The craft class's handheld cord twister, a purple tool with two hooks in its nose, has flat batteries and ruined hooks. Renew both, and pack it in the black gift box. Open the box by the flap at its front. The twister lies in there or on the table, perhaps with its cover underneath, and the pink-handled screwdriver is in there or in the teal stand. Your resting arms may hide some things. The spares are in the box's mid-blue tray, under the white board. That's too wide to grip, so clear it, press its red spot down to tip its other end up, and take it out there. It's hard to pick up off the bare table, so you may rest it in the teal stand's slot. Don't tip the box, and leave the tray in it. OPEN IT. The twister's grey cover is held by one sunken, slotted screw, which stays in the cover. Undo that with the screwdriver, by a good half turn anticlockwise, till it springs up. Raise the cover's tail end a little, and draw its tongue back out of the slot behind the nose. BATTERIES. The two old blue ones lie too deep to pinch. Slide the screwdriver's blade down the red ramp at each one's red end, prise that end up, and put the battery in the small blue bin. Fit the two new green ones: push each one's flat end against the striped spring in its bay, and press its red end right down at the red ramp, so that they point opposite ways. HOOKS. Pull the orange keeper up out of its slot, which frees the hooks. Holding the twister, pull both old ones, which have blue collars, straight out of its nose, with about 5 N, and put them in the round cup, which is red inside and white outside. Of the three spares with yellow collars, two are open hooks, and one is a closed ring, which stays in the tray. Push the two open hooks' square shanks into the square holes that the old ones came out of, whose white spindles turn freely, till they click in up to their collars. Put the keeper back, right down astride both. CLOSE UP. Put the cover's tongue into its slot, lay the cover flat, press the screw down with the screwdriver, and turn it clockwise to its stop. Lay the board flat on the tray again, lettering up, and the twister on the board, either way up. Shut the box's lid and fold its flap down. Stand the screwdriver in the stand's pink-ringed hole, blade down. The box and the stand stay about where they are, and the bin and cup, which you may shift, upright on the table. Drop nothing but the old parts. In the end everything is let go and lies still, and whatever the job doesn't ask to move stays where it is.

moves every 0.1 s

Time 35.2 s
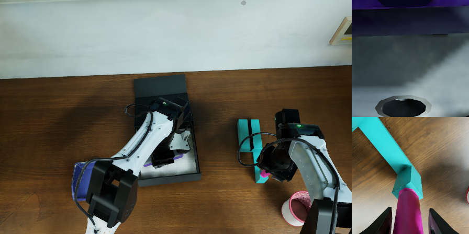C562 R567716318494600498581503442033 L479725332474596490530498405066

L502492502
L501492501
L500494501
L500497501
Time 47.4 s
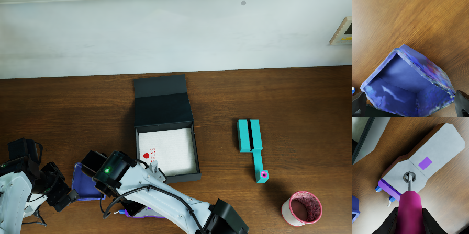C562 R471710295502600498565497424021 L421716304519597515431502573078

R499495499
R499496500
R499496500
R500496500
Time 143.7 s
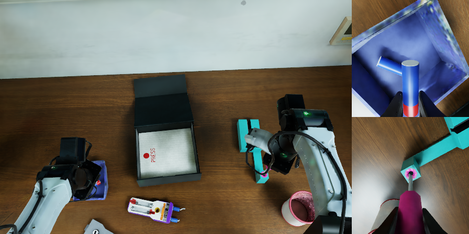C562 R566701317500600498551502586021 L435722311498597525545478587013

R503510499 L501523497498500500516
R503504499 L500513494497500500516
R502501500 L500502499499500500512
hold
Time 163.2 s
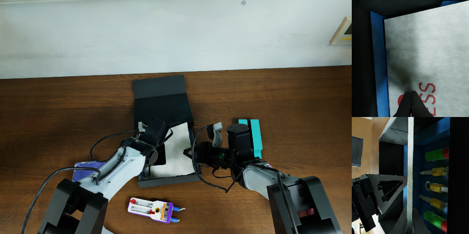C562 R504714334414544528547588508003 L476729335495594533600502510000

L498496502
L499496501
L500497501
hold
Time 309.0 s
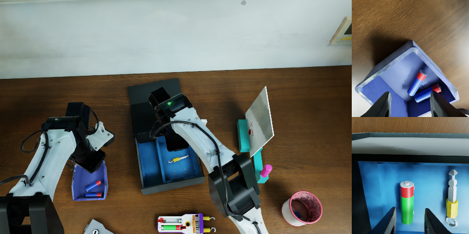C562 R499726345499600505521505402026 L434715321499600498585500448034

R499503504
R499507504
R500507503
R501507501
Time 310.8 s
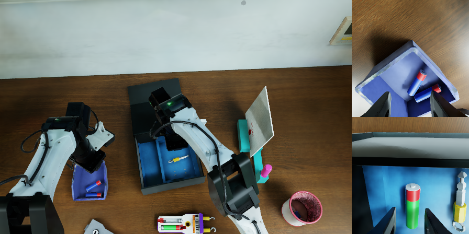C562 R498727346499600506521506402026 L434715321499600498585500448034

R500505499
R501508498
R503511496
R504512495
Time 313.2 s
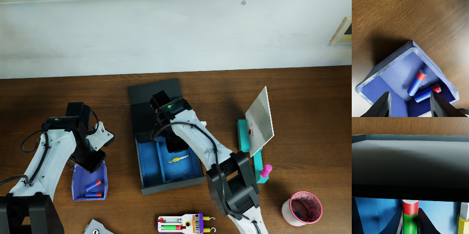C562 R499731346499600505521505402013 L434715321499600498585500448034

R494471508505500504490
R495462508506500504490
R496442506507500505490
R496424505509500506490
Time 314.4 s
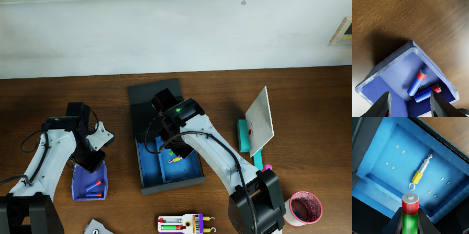C562 R499708333491599509575513436013 L434715321499600498585500448034

R487483460506445504490
R487483461507445504490
R487483461509445505490
R486483461509445505490
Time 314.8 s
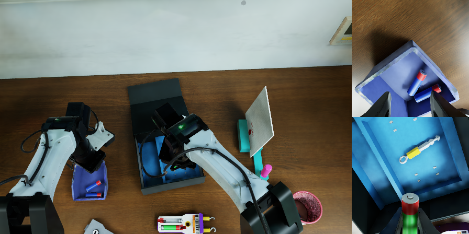C562 R497707322486599507597515483013 L434715321499600498585500448034

R487484460509445505490
R486485461510445505490
R487489460510445506490
R487491460510445506490
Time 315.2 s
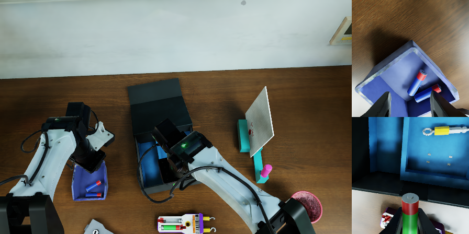C562 R495707311481598505592516535013 L434715321499600498585500448034

R488495459511445506490
R487499460511445506490
R488507459511445506490
R488513459512446507490
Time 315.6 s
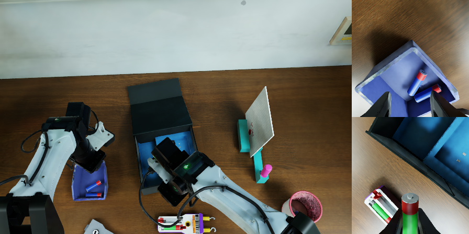C562 R493711300476597504561512578013 L434715321499600498585500448034

R489518458512446507490
R490519457512446507490
R490517463510453507490
R491516468508461506490
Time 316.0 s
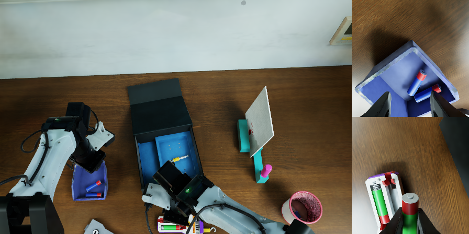C562 R492721288472596501517504598013 L434715321499600498585500448034

R491513478505474506490
R492511485502484505490
R493505489500491505490
R494501490498495504490
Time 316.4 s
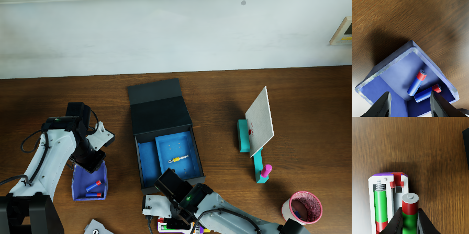C562 R492725286469595502502499600013 L434715321499600498585500448034

R495500489497496503490
R494499490497497503490
R494498490497497503490
R494498490497498503490
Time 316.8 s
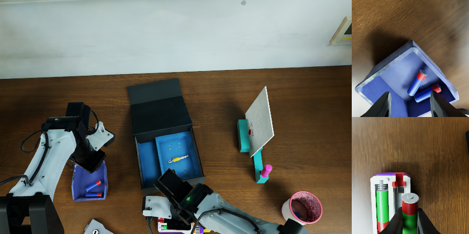C562 R492726286469595500500500600013 L434715321499600498585500448034

R495499491497498503490
R496498494498499503490
R497498497
R498497499
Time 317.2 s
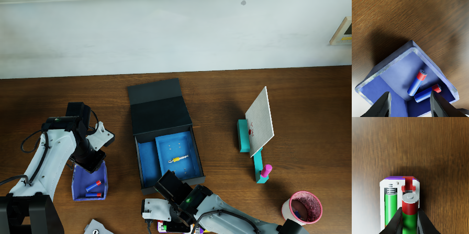C562 R491726283467594497499502600013 L434715321499600498585500448034

R499498500
R500498501
R500498501
R500498501
R500497502
R500497501
R500498501
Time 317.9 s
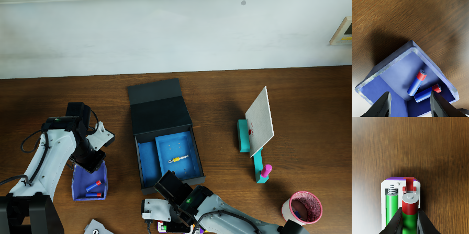C562 R491725283466594498498502600013 L434715321499600498585500448034

hold
hold
hold
R500504500
R500507500
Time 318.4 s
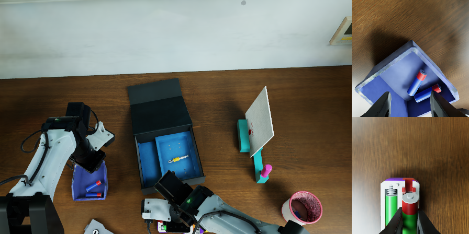C562 R490725283466594498498502600013 L434715321499600498585500448034

R501509499
R501511498
R501512498
R501513497499499498490
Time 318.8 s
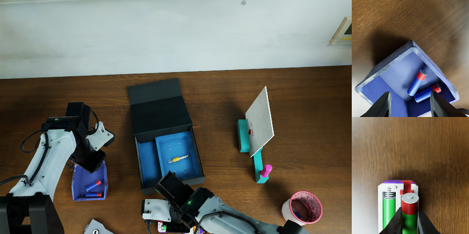C562 R490726284464593499498500600013 L434715321499600498585500448034

R502513497498499497490
R503512497498500497490
R503511497498500497490
R503511497498500497490
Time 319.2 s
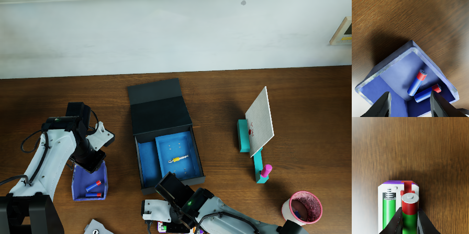C562 R490727284464593499498500600013 L434715321499600498585500448034

R502511498498500497490
R502511498498500497490
R502509498498500497490
R501505499
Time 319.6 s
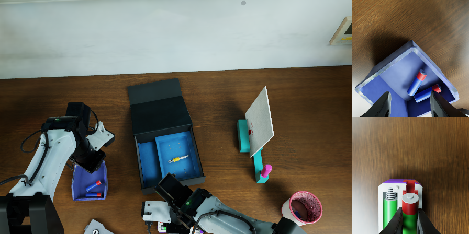C562 R490729283466594498498502600013 L434715321499600498585500448034

R501502500
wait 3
R503501501
R505502501500500499490
R508502500500500498490
R508502500
R508502500
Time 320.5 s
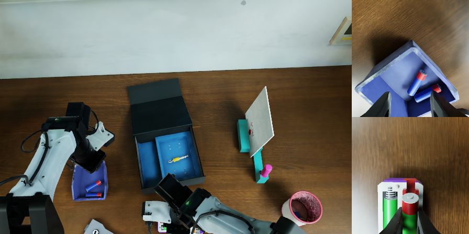C562 R491730283467594498498502600013 L434715321499600498585500448034

R507502500
R506502499
R506502499
R506502499
R505501499
R503500500
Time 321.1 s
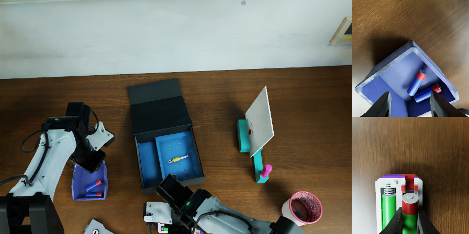C562 R492730282468595497498502600013 L434715321499600498585500448034

R502499501
R500498501
hold
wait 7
R500499500500500500514
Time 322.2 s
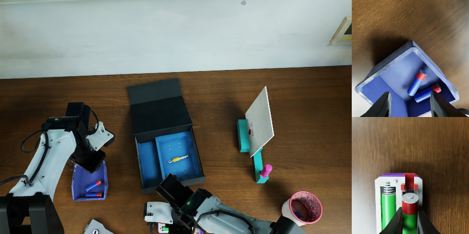C562 R492731283468595497498502600013 L434715321499600498585500448034

R499498500500500500514
R499498501501500501511
R499499501
hold
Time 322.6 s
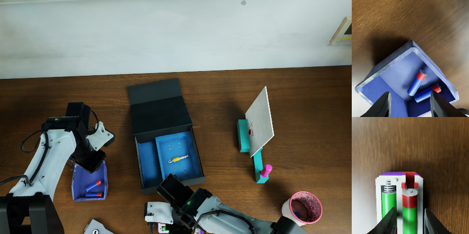C562 R493730282469595497498503600026 L434715321499600498585500448034

hold
R494500500501499500500
R489500499501497500500
R487497500501497494500
R485492501501498489500
R488489505502500485500
R495490509502503483500
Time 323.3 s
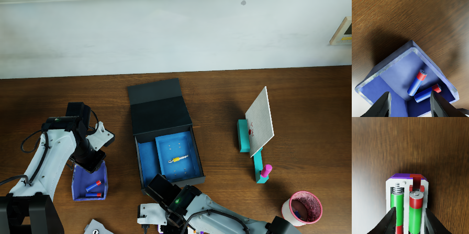C562 R492727281480598495495504600026 L434715321499600498585500448034

R497495510503504488500
R495501509503503493500
R495504505502502496500
R495505503501501497500
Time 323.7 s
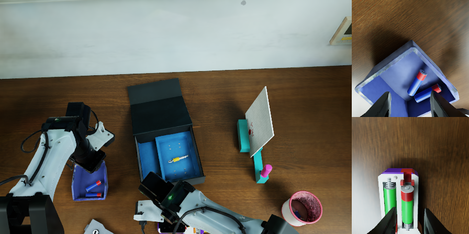C562 R492725283486599498497502600026 L434715321499600498585500448034

R494504502
R494504501
R495503501
R497502501
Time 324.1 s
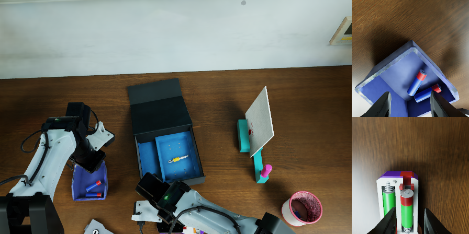C562 R491726283488599498497502600026 L434715321499600498585500448034

hold
hold
hold
R500503498500499500483
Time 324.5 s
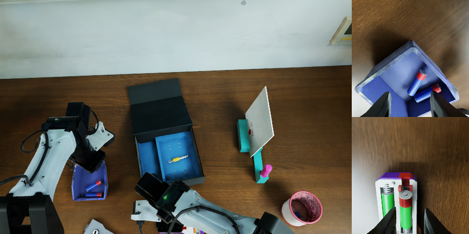C562 R490726283488599498498501600021 L434715321499600498585500448034

R501506496500498500483
R501510496500498500492
R502514497
R507517495498498498500
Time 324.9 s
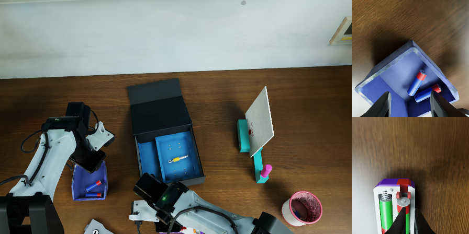C562 R489727284487599499497500600008 L434715321499600498585500448034

R511518492497499496500
R512517492497499496500
R512516492497499496500
R514517491497499495500
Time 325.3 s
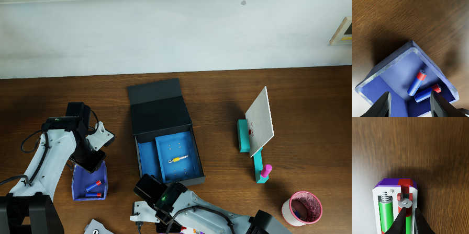C562 R490729283488599498497501600008 L434715321499600498585500448034

R515519491497499495500
R514517491497499495500
R512514493498499496500
R510511494498499497500
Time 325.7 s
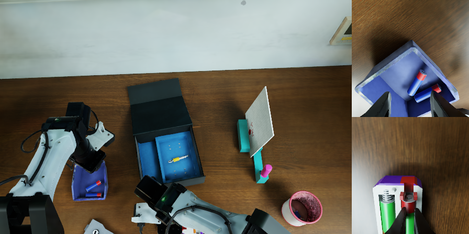C562 R491731283490599497497503600008 L434715321499600498585500448034

R510511494498499497500
R510511494498499497500
R510511494498499497500
R510511494498499497500
R510511494498499497500
R510511494498499497500
R510511494498499497500
R510510494498499497500
R510510494498499497500
R510510494498499497500
R510510494498499497500
R507503501500500499500 L503497484499485504538
R504496508502501502500 L507493468499470508538
R501473511503502504500 L510490456502457512518
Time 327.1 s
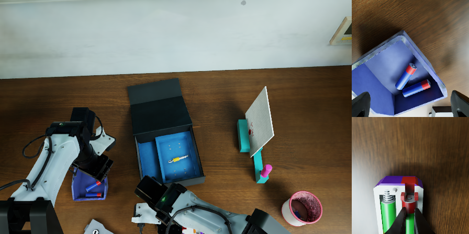C562 R491731282490599497497503600008 L437715314496600495592502460071

R497449513504501507500 L508487456507450514500
R510442523505509508523 L505491455510446515500
R518441535507516511523 L503497454511444515500
R532449540505524510512 L503501456515444514500
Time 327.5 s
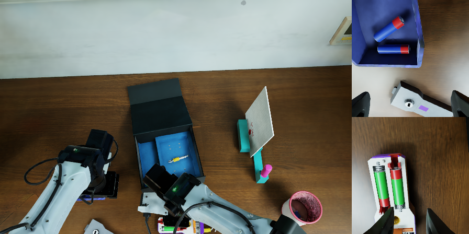C562 R496721287489599499504502600029 L442713299485599496599514499071

R540456540503528508500 L503503458519444513500
R541457541503529509500 L503507459522444512500
R540454543504530510500 L502510460525444511500
R538451544505530511500 L502514461527446508500
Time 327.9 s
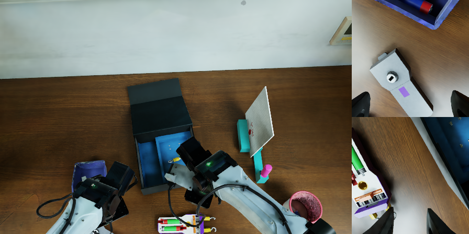C562 R514712301488599503539502592030 L447717281473596503582522552071

R538451544506530511500 L501514462530447506500
R539450544507530511500 L500515470528453504500
R541449544507531511500 L499515479525459502500
R541448544508531511500 L497517491518471502500
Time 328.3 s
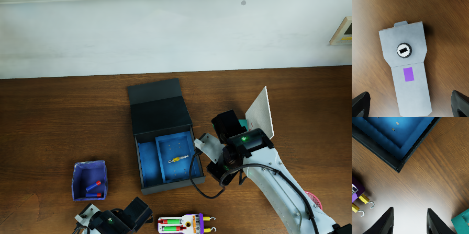C562 R529701316485598510567503574030 L449723270466593512555509583071

R542449544508531510500 L495519498513481502500
R543453543506531510500 L494512502508489502500
R543458543505531509500 L492506501504494504500
R544461543505531509500 L494502502503497503500
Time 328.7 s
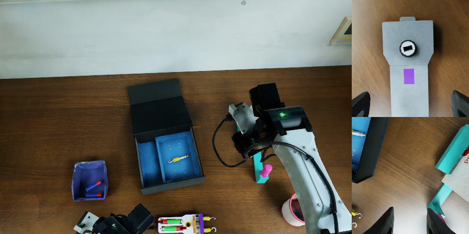C562 R544689331484597521588504548030 L449726270465592515545503589071

R544461543505531509500 L495502502502498503500
R547466544506532509500 L495502501501499503500
R548473545507533509500 L495501501501499504500
R540489537506528508500 L495501501501499503500
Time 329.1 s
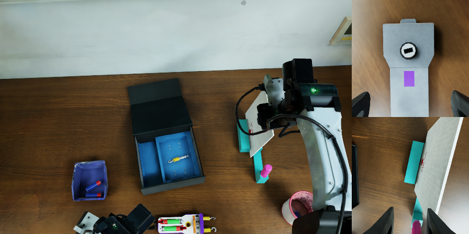C562 R560682346487595530598508517030 L449727270463592515544503590071

R531500530504523507500 L497500501
R516506522504514505500
R507506517504508504500
R503500509504505503500
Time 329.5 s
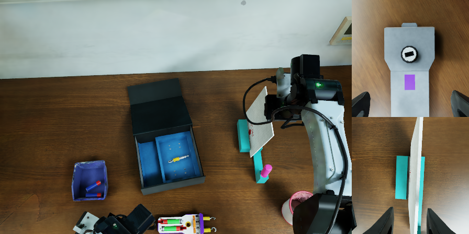C562 R566685353489593534599511503030 L448726270462591516544503590071

R502499502502503502500
R502499500501502502500
R502497500
R502497500
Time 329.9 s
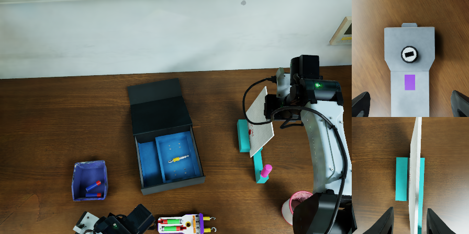C562 R566686354489593534599511502030 L448727270462591516544503590071

R502497500
R502497499
R502496500
R501496499
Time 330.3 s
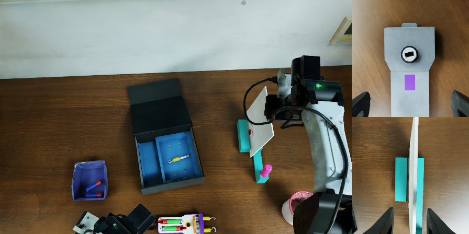C562 R566686354488593534599512501030 L448727270462591516544503590071

R500495500
R499495500
R500495500
R500495500
R500495500 L498505501500499500500
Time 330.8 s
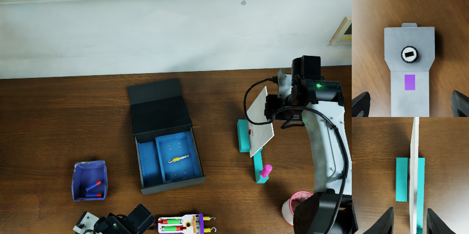C562 R566686354488593534599513501030 L448727271462591516544503590071

R500495500 L495509502500497500500
R500495500 L494512500
R500496500 L493513498
R500496500 L494513498
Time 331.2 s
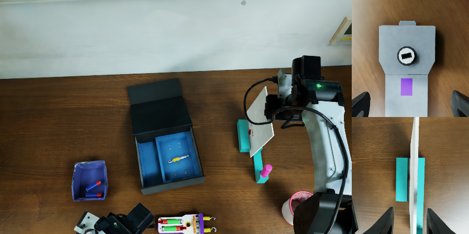C562 R566686354488593534599513501030 L448730271462591516542501591071

R500496500 L495512498
R500497500 L495509498
L496508498499502501500
L497509498499503501500
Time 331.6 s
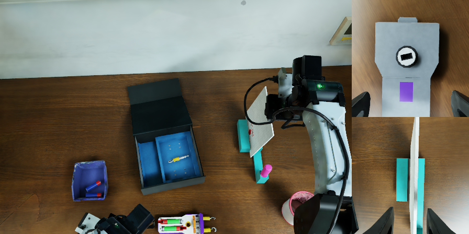C562 R566685354488593535599513501030 L448733271463591516541501591071

L498510497499504501500
L498507497498503502500
L497503497498502502500
L498501499
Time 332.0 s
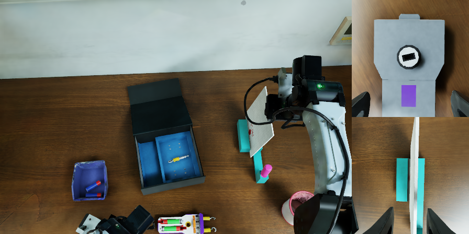C562 R566685354488593535599513501030 L447735271462591516542502591071

hold
hold
hold
hold
L499500500500501500463
